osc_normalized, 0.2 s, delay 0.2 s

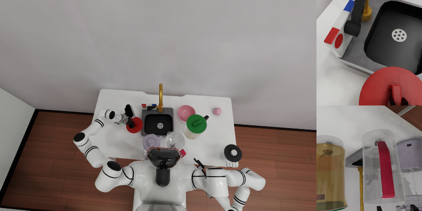R 97 -189 228, 76 60 -25, -62 78 1, 51. L 376 230 114, 13 -33 -94, -91 -41 1, 14. Camera -23 16 1345, 42 2 -91, 5 -100 0

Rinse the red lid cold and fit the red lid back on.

[0.000, 0.000, 0.000, 0.000, 0.000, 0.000, -0.67, 0.014, -0.167, 0.042, -0.039, -0.017, -0.039, 1.00]
